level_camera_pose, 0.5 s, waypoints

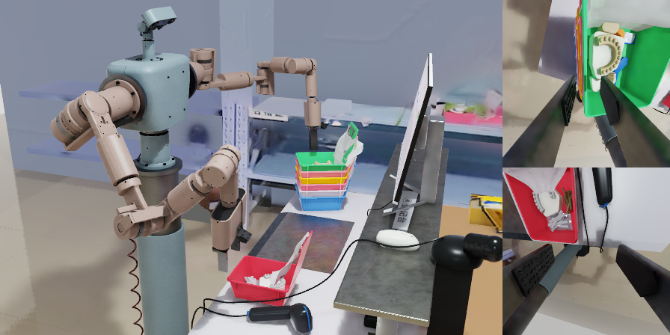R -59 748 1341, -2 97 23, -34 21 -92, 81. L 253 697 2153, 5 98 -21, 4 -21 -98, 31. Camera 924, 0 34 94, 100 0 0
R485687585498597523466521408081 L563674788505598479504479402031

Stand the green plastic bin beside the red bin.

R485687585498597523466521408082 L563681787508597479504479402022
